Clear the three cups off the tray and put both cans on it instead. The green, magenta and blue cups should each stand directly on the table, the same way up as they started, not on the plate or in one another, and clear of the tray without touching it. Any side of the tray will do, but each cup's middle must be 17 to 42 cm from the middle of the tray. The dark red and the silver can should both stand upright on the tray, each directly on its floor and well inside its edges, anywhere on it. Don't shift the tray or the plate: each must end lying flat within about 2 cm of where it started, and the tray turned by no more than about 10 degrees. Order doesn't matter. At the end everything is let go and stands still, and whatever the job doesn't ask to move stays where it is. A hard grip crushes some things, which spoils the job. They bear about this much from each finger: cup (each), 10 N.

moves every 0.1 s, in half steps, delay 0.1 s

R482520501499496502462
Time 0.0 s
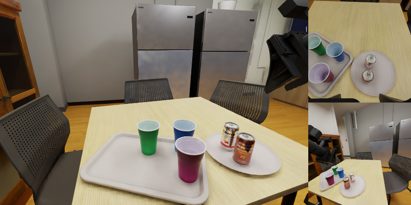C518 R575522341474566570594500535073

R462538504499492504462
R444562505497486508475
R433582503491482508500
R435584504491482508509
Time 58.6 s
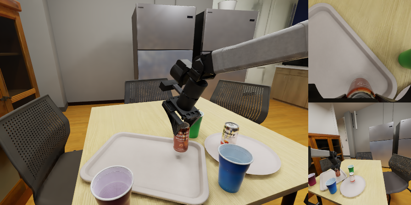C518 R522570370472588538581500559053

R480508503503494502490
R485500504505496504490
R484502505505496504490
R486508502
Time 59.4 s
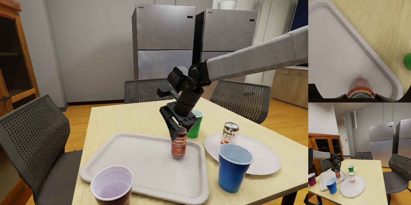C518 R521575370472588538580500560053

R490506497
R488502499
R490502497
R490502497
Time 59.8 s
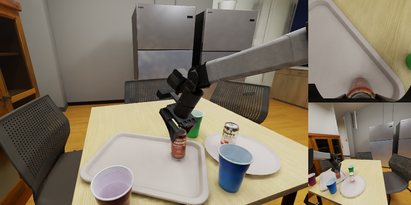C518 R520576370472588538580500560053

R491502496
R494502498
hold
hold
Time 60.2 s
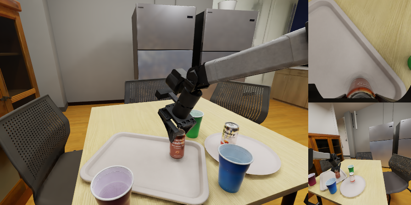C518 R519576370471588538579500561053

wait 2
R500504500
R500508500
R500508500499500502522
R500508500499500502522
R500508500500500500522
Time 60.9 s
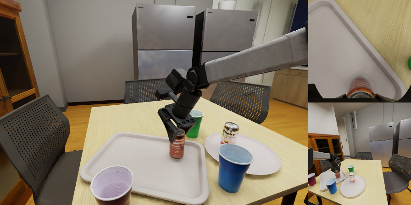C518 R519576370470588538579500561062

R505510496
R510512493
R512512491495502496500
R509508494
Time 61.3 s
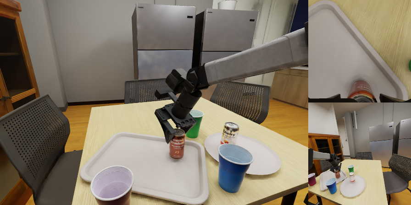C518 R518577371469587539579501561075

R513470490
R518436483
R535398473498506499500
R547358473503510502500
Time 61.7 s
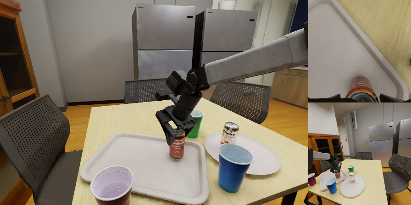C518 R520577368471589536579501561075

R536360485509510504500
R552382497512514507500
R575422506509520504500
R598454506504524501500
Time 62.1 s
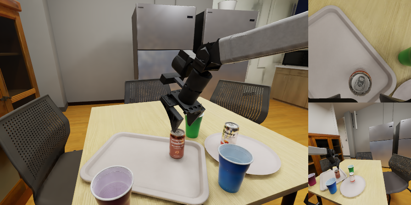C518 R524561365470587539580501560075

R604466518506528502500
R598460523511528506500
R589450528518526509500
R557446527520520510500
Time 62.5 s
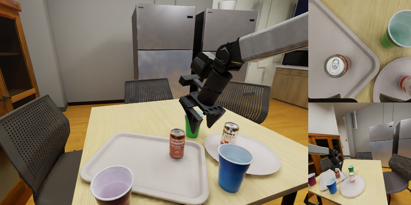C518 R541563365477590538586500550075

R555446531520520510500
R562450531520522510500
R580456527518524509500
R565456523515520506500
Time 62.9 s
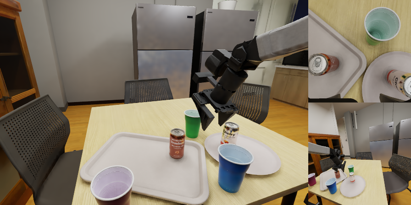C518 R551562367479588543591500543075

R566454529517520508500
R563454529520518507500
R568456523517518508500
R562456521515516506500
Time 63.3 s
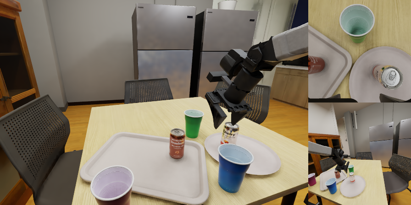C518 R562562369483587547594500534075

R555456523515514506500
R541458518515510506500
R535460513514506505500
R528460513512504504500
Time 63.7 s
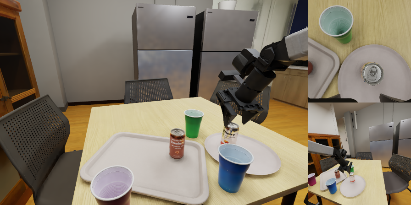C518 R571561371486585550596500526075

R523458512512504504500
R522460511512504504500
R520460510512504504500
R522460511512502504500
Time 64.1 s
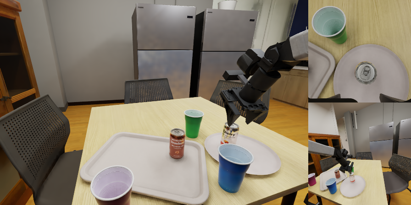C518 R574561371487585551597500524075

R522460511512502504500
R516460509512502504500
R510460507512502504500
R505460506512500504500
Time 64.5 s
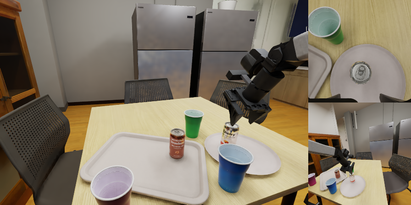C518 R577561372487585551597501523075

R502460507512500504500
R502460507510500503500
R504460508510500503500
R504464508510500503500
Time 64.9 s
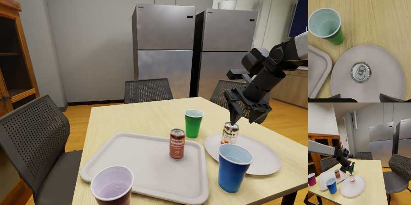C518 R577560372487584552597501523075

R502476507507500500500
R502490504
hold
R500506500
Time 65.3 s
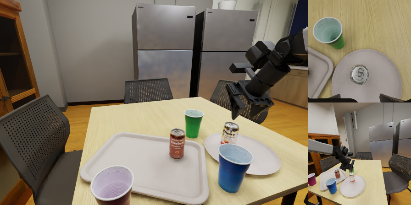C518 R578555373486582556597501523075

R500506500
R500506500
R500506500
R500506500
R500506500
R498504499
R498504499
R500504500
R500504500
R500504500
R500504500
R500504500
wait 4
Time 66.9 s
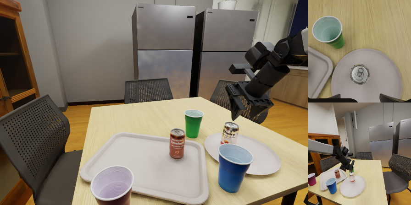C518 R578556373486582556597501523075

hold
R494522518497500500500
R489544539493500500500
R487554545491500498500
R489562534491502498500
R494554521491502498500
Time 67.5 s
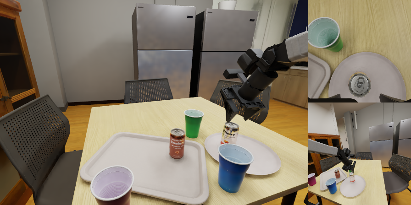C518 R576563379487584553597501523075

R496542519
R494532521497502500500
R495522516
R496518515500502500500
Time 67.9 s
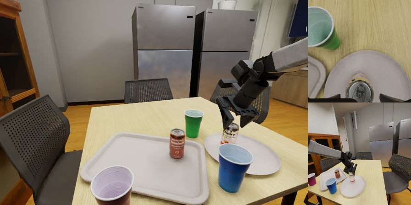C518 R576570381488587549597501523075

R496516512
R496516512500502500500
R497518510
R497518510500502500500
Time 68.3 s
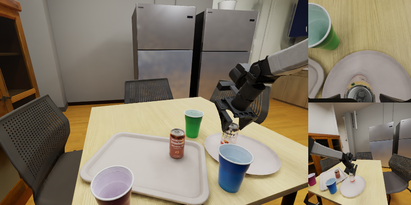C518 R575573382488587547597501523075

R498518509498502499500
R497514510
R497508508
R498504503
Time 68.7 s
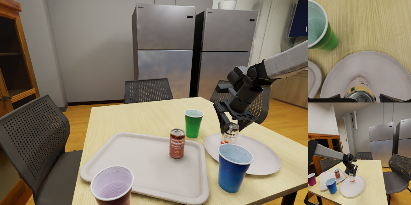C518 R575576383488588546597501523075

hold
hold
R499502502500502500460
R499502502500500500460
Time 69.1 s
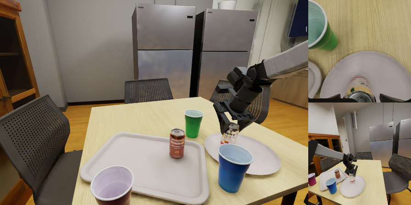C518 R575576383489588546597500523067

R499500502502500501460
R500502500500500500460
R500502500500500500460
R500500500500500500460
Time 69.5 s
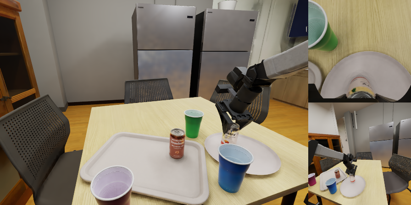C518 R575576383488588546597501523053

R500458500
R500418500
R499420502
R498432506
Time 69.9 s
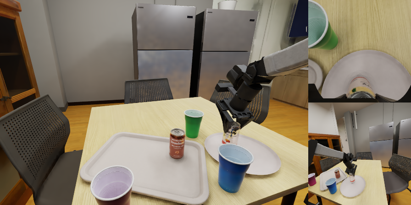C518 R575573383489589544597501523053

R500458500
R502470491
R501468496
R499466502506500502490
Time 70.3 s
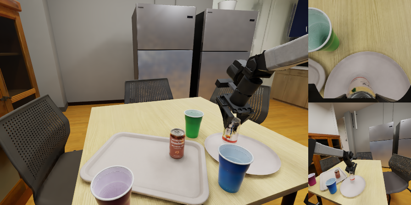C518 R575570383489589544597500523053

R499466504508500503490
R498466506508500503490
R498468506508500503490
R498472506508500503490
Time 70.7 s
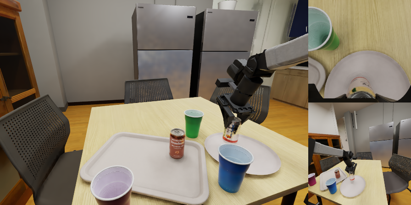C518 R575569382489589544597500523053

R498482506
R498496503
R499506502
R499508502
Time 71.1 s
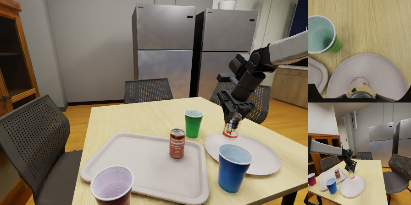C518 R575565383489588547597501523053

R500508503
R500508503
R500508503
R499508502
R499508502
R500508500
R500508500
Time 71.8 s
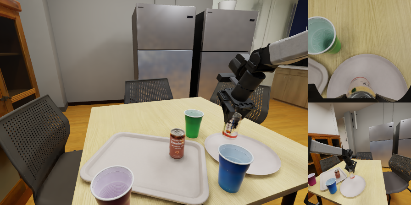C518 R575565383488587547597501523053

R500508497
R500510497
R500508497
R501508498
R481506476497496498490
R462502454497490498490
R442498434497484498490
